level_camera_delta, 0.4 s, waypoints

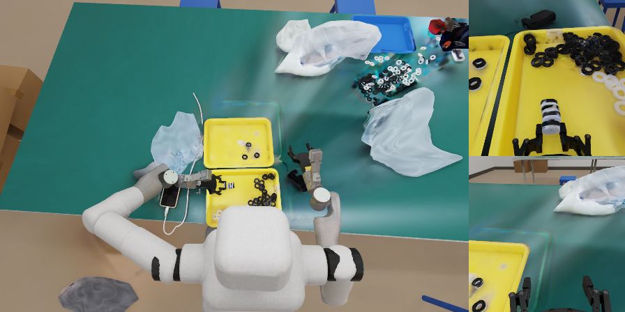R 272 1075 445, -16 27 95, 99 1 16, 70. L -64 1206 313, 87 49 3, 3 0 -100, 23. Camera 1226, -1 93 36, 100 1 0

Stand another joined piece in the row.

L506503499500500500496
